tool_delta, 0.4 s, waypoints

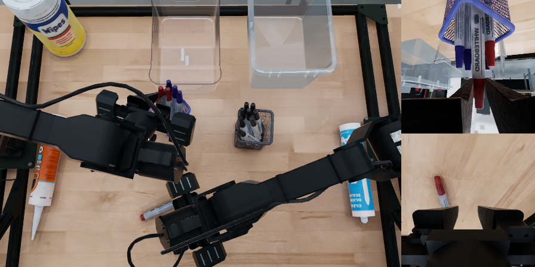R -33 726 -40, -36 92 -15, 38 0 -93, 33. L -82 606 210, 28 60 75, -95 6 31, 14. Camera 773, 0 98 22, 100 0 0

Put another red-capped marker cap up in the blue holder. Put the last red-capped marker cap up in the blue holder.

R500500500500500500501 L530503523500500500513
